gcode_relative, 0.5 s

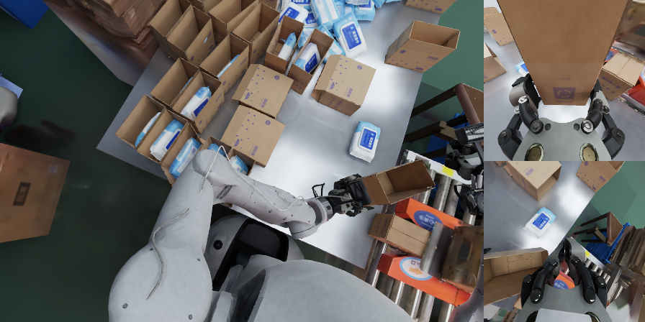R 538 -251 280, 67 24 -71, 59 -75 30, 0. L 366 -146 138, 70 -69 -17, -70 -71 2, 98. Camera 161 203 858, 18 7 -98, 42 -91 1

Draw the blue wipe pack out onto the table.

T1 G91 G1 X0.0 Y0.8 Z-0.1 A0.0 B-0.1 C0.0 S0.0
T2 G91 G1 X-0.4 Y2.4 Z-59.6 A-0.4 B-0.6 C0.4 S91.2
